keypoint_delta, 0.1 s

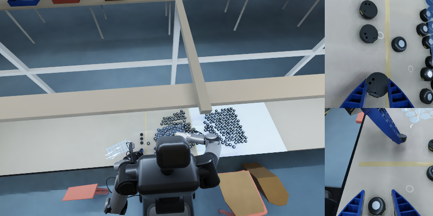R -77 1363 321, -77 57 -28, -21 19 96, 36. L -208 1381 326, 36 74 57, 87 -48 9, 25. Camera 1420, -1 87 49, 100 1 0

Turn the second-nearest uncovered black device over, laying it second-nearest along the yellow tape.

R493493500521521493510514501 L508502496482509501490495509
